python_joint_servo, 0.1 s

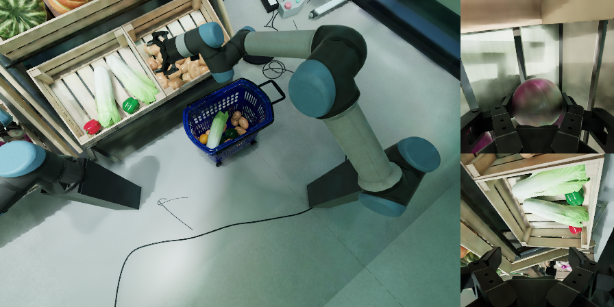R joints -131 -35 67 -177 -64 120, 414 254 764, 15 84 -52, -79 -22 -58, 85. L joints -129 -58 143 -183 -116 27, 226 917 535, 41 -18 -89, 30 -90 32, 56. Camera -221 -29 1475, 33 -1 -94, -1 -100 0
right.servo_j([-2.278, -0.614, 1.174, -3.087, -1.125, 2.099])
right.gripper.move(0.085)
left.servo_j([-2.260, -1.005, 2.497, -3.197, -2.020, 0.476])
left.gripper.move(0.056)

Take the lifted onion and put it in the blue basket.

left.servo_j([-2.250, -1.045, 2.497, -3.152, -2.023, 0.487])
left.gripper.move(0.017)
